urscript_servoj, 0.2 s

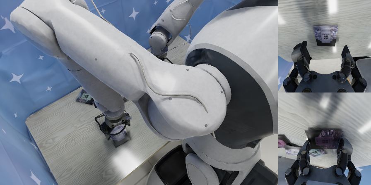R joints 18 -92 -68 -80 62 9 30, 378 -88 18, -6 4 -100, 50 -86 -6, 84. L joints -32 -69 82 -122 -65 16 3, 240 263 61, 1 1 -100, -15 -99 -1, 92. Camera -101 425 833, 45 -37 -81, -63 -78 0
servoj([0.3090, -1.6123, -1.1800, -1.3875, 1.0776, 0.1625, 0.5241]) # right
rq_move(78) # right
servoj([-0.5584, -1.1960, 1.4371, -2.1350, -1.1344, 0.2846, 0.0602]) # left
rq_move(60) # left

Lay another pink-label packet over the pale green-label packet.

servoj([0.2964, -1.6141, -1.1828, -1.3749, 1.0757, 0.1592, 0.5231]) # right
rq_move(36) # right
